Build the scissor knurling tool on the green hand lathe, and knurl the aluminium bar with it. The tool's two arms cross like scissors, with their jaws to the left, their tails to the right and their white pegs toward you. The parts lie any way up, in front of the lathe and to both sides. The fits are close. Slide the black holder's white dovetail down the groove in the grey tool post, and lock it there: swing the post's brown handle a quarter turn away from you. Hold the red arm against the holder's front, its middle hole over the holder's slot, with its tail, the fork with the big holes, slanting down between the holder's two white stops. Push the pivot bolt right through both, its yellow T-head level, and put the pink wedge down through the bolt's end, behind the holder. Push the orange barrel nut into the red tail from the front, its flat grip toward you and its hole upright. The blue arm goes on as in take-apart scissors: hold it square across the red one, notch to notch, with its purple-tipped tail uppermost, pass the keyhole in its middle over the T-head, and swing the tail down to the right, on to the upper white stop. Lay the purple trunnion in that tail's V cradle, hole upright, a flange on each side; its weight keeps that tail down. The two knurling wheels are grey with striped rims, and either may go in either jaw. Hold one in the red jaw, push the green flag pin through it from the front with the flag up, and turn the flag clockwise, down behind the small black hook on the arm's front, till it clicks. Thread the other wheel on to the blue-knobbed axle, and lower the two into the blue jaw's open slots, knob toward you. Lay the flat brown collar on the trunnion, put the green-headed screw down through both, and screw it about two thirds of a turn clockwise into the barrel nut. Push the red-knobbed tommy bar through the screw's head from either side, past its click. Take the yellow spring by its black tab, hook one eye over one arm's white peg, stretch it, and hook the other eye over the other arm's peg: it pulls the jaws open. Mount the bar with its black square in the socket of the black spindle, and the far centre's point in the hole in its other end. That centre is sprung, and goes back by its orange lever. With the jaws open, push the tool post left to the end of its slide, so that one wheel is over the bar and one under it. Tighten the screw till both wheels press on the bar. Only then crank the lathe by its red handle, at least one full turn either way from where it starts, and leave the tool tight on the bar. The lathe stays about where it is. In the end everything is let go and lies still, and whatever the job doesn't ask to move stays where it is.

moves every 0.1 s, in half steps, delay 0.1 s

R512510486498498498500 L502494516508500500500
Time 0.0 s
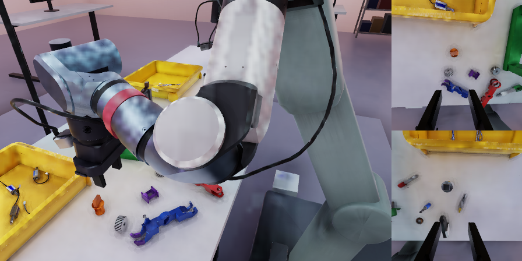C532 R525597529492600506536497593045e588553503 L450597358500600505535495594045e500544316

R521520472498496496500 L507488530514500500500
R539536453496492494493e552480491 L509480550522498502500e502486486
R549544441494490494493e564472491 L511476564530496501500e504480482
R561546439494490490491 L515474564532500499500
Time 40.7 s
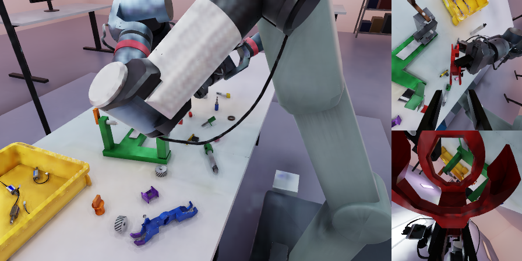C532 R484585449435509425559568457020e579547514 L483572438523584549580454540043e472546348

hold
L504514510
L508528518498500502500
L512532518
L510530520
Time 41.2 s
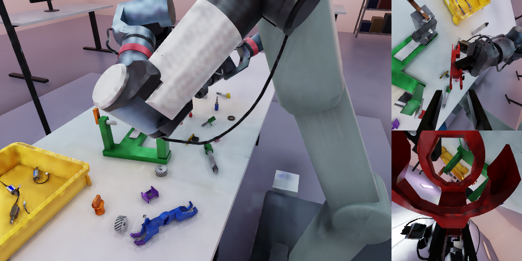C532 R484585449435509425559568457020e579547514 L484576440522584549580456540043e473547350

L508526516
L508522512
L504512506
L502504502
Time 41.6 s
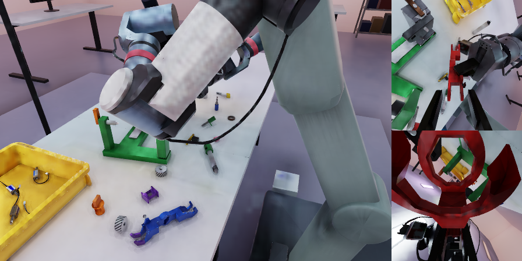C532 R484585449435509425559568457020e579547514 L486581443522585549580456540043e475549352

L500502500500498500460
L502500500500498500460
L502500500498500500472
L500502500498500500473
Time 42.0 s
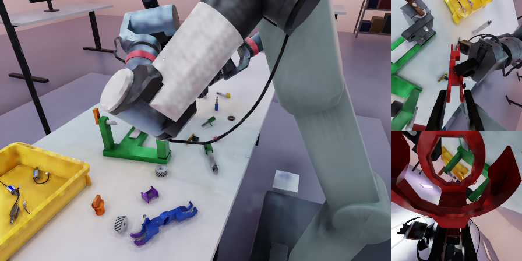C532 R484585449435509425559568457020e579547514 L486581443522585549580456541028e475549352

L500502500500500500473
hold
hold
hold
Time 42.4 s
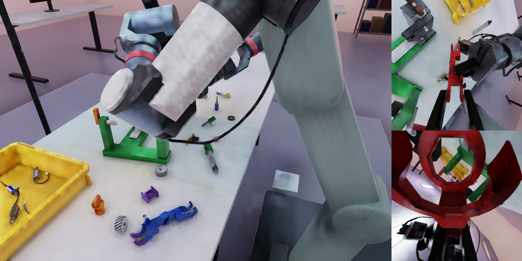C532 R484586449435509425559568457020e579547514 L486581443522585548580456541028e475549352

hold
R500498500500500500514
R500498500500500500513
R500500500500500500510
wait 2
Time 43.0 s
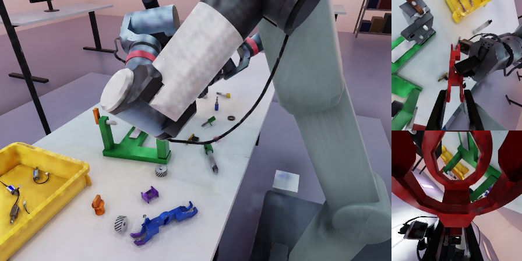C532 R484585449435509425559568457032e579547514 L486581443522585548580456541028e475549352

hold
R516500518
R531496535
R537498541
R535498539
R520500522
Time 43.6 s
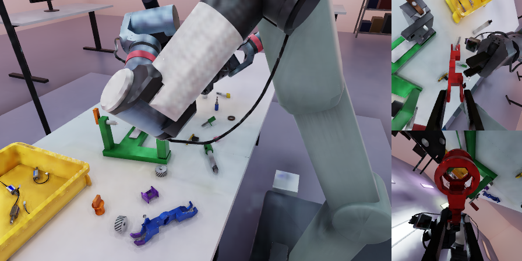C532 R489584456435508425559568457032e583544516 L486581443522585548580456541028e475549352

R506502506
hold
hold
R508504508508502498500 L492504500502506506490
R514506518516502498500 L484508502504512510490
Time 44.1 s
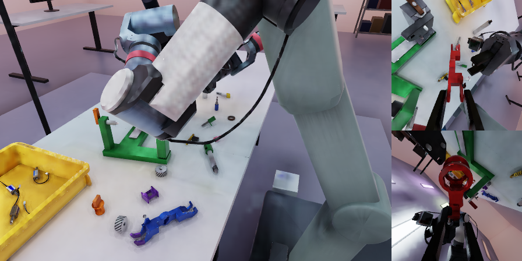C532 R491585458435510425559569457032e585541517 L485581443522585548581456540028e475549352

R525512528524500500500 L474516502504518514490
R531514535532500499500 L466522503506524518490
R535516539536502497500 L462524501508526520490
R537516539536502497500 L462524501508526520490
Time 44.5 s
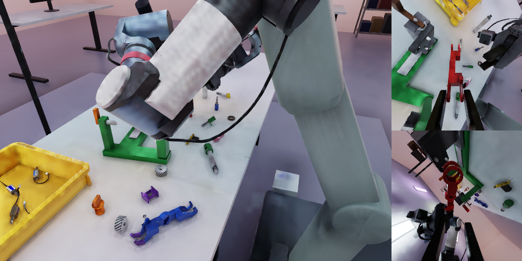C532 R496587464434525429559575471032e589533521 L479585444519585550591466524028e474548351

R537516539536500497500 L462526503506526520490
R537516539536500497500 L462526503506526520490
R537516539536500497500 L462524503508526520490
R537516539536502495500 L462524503508526520490
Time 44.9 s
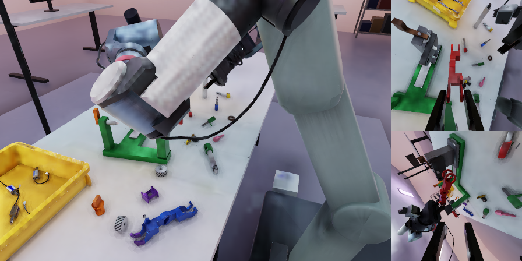C532 R503590473434544439560580492032e594521525 L471590445515584551598481503028e472546349

R537516539536502497500 L464524503506524518490
R539516539536500497500 L466522503506524518490
R539516539536500495500 L474518502506518514490
R537516539536500497500 L482514500504512510490
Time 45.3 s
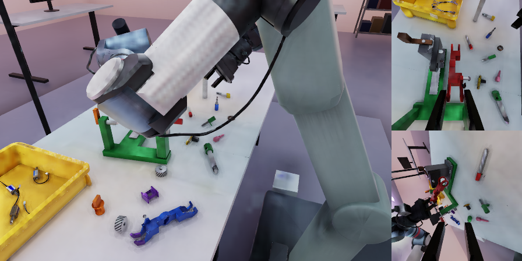C532 R510594482434560454561578513032e597511526 L463594445513584553599495483028e471545349

R535518537536502497500 L492508500502506504490
R537520537536502497500
R537522535536500497500
R535526535534502495500e484482510
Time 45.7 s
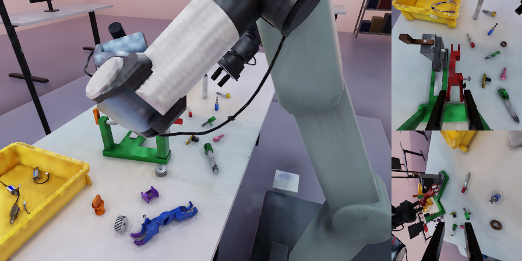C532 R517597491434571474562571534032e597504527 L461596445512583554598499480028e471544349

R535528533534502495500e484492508
R529526533536500497500
R529526531534500497500
R527526532534500499500
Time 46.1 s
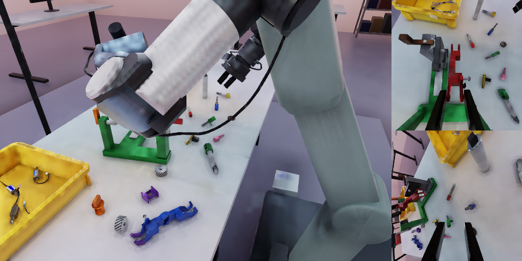C532 R524603499436577495565557551032e596503528 L461596445512583554598499480028e471544349

R529528533536502499500
R529530533534502497500
R529530531534502497500
R529528533536502499500
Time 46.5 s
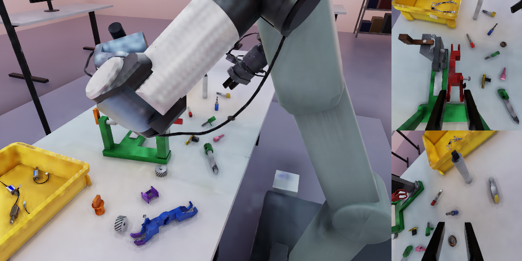C532 R531609507437576516565540564032e600510524 L461596445512583554598499480028e471544349

R529528531534502499500
R533530531534502497500
R533530531534502497500
R533530531534504497500
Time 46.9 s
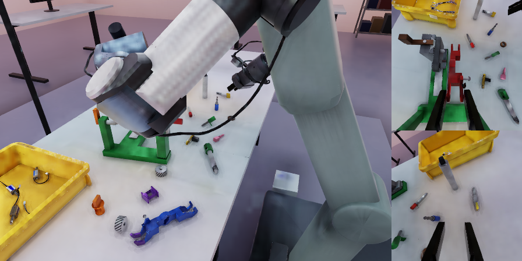C532 R536614514438569537566521572032e606520518 L461596445513583554598499480028e471544349

R531530531534502497500
R527528530532502497500
R518520524524502500500
R512514514518500500500
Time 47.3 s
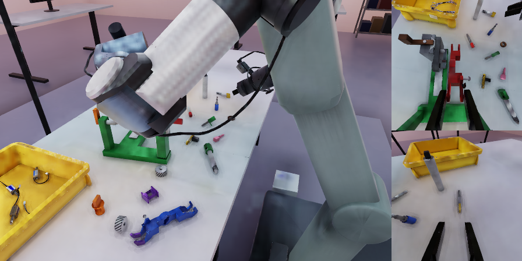C532 R543620521440559553567502574032e609528511 L461596445513583554598499480028e471544349

R506508508510500500500
hold
hold
hold
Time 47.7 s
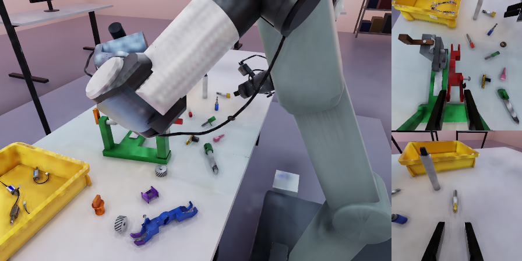C532 R544621523440556557568497574032e609532509 L461596445513583554598499480028e471544349

R484510510498498502492
R472522523496498502492
R467526531496498502491
R467524529496498502495
R472520523
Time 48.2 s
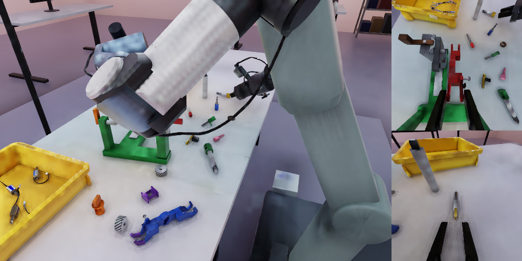C532 R539626527439557554566500575021e606534510 L461596445513583554598499480028e471544349

R478516518
R488508508
R494502502
R498500500500500500480
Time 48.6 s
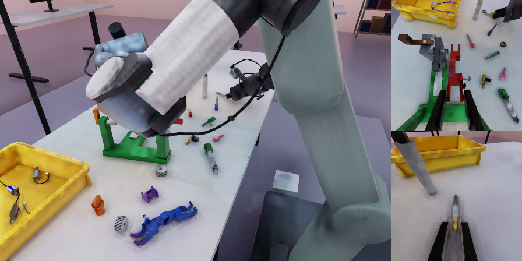C532 R536629530438557554566501575020e604536510 L461596445513583554598499480028e471544349

R500500500500500500480
R500500500500500500493
R500500500500500500495
R500500500500500500495
R500500500500500500495
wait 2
R500484500
R500466500
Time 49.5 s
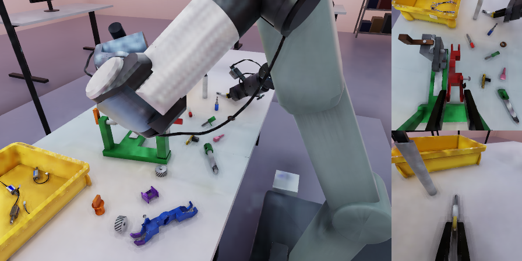C532 R535628530438557554566501575006e604535511 L461596445513583554598499480028e471544349

R504462502
R504464502
R504480502
R504494502
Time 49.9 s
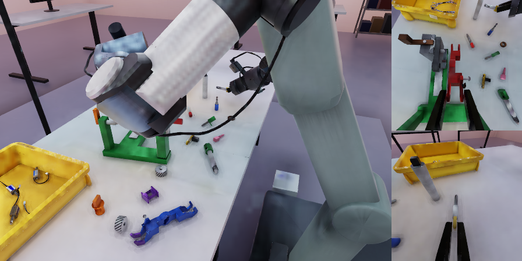C532 R535621530438557554566501575006e605530513 L461596445513583554598499480028e471544349

hold
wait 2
R498492486494500504495
R493482470486498508495
R491472452478494512495
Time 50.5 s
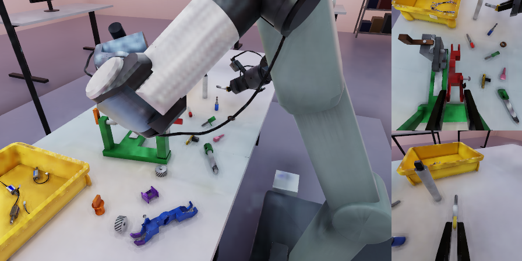C532 R535619528437558552566505575006e605529514 L461596445513583554598499480028e471544349

R489464440474492514495
R487460432470490515495
R487458430470490517495
R487458430470490517495
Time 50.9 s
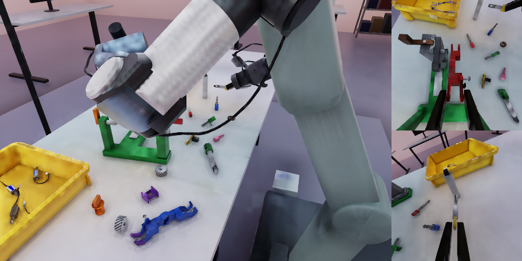C532 R532611515427558536560528575006e607522516 L461596445513583554598499480028e471544349

R487460428468490517495
R487460430468490517495
R489460430470490517495
R483464430470490517495e512494494
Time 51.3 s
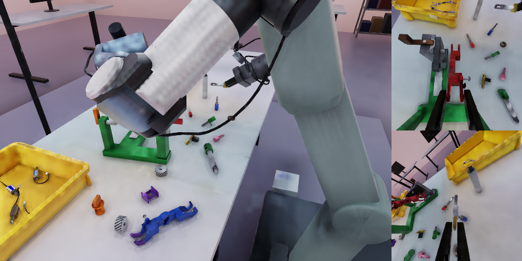C532 R528602500418554517549553569005e608517517 L461596445513583554598499480028e471544349

R479470432468492517495e510504490
R469478437470492517495
R463486437470490517495
R451494441468492519495
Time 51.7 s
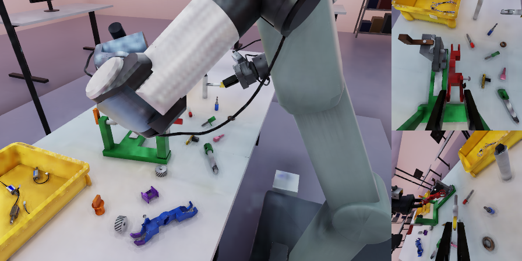C532 R523597486411545500537573557005e608519516 L461596445513583554598499480028e471544349

R445500443470492519495
R439506445470490519495
R435510445470490519495
R433510445470490519495e458572481
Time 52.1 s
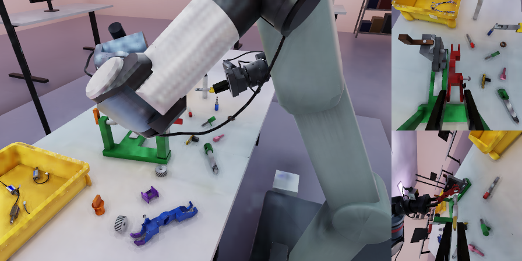C532 R511597474406531485523589539005e603530514 L461596445513583554598499480028e471544349

R433510443470490521495
R435512445470490521495
R433510443470490519495
R437510447472490519495
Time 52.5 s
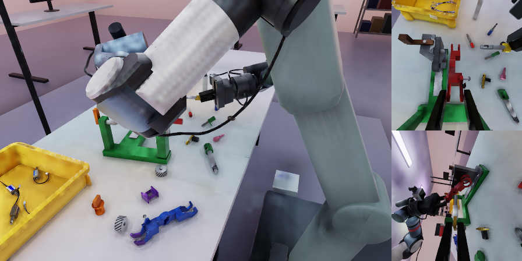C532 R498600462404513473509598518005e592545510 L461596445513583554598499480028e471544349

R441508449472492519495
R445506469484494510495
R450500487494496506495
R472498499
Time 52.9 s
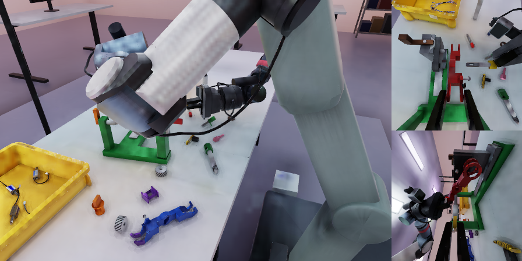C532 R487602455405500468499600502005e580554505 L461596445513583554598499480028e471544349

R492498496
hold
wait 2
L494498500
L486496500
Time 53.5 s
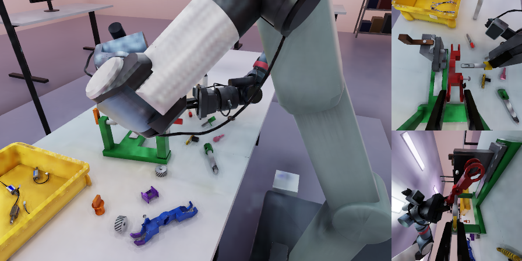C532 R485602455405498468498600502005e577555505 L461596445513583554598498479028e471544349

L484496502
L484498502
L492500500
hold
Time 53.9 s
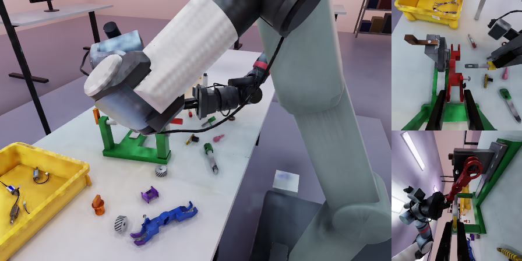C532 R484602455405498468498600502006e577555505 L458596446513583554598499479028e470544350

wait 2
L498500500
L498498500
L496498500
L494498502
L494500502
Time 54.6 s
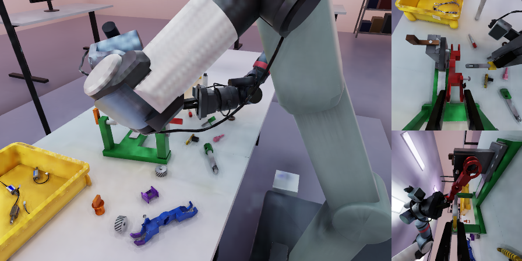C532 R484602454405498468498600502006e577555505 L458595446513583554598498480028e470544350

L496500502
L494500502
L494500502
hold
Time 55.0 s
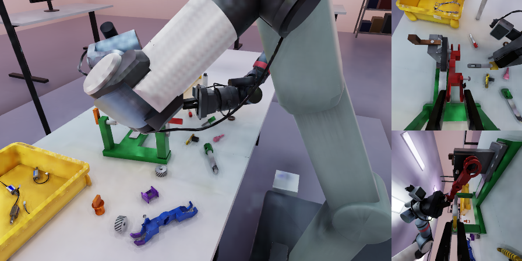C532 R484602454405498468498600502006e577555505 L457595446513583554598499480028e470543350

L498498502
L496498502
L494500502
L494500500
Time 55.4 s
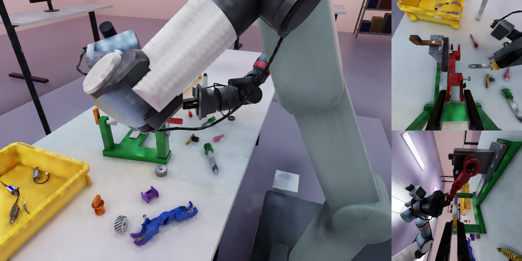C532 R484602454405498468498600502006e577555505 L456595446513583554598499480028e470543351

L494500500
L494500502
hold
hold
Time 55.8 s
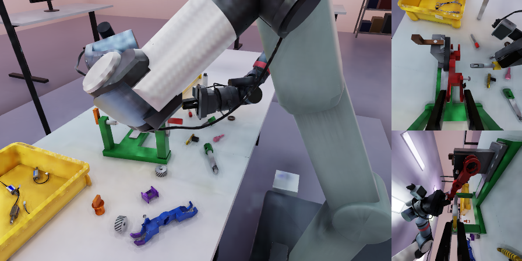C532 R484602454405498468498600502006e577555505 L455595446513583554598499480028e469543351

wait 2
R478500506500502498495 L500500500502500500490
R456500511500504496495
R454496511
R464498509500502498495
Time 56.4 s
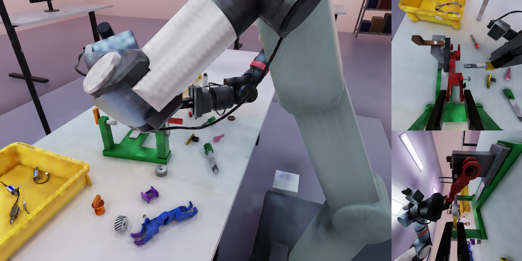C532 R479602456405500469499600502006e575556505 L455595446513583555598499479028e469543351

R480500504
R492498502
hold
hold
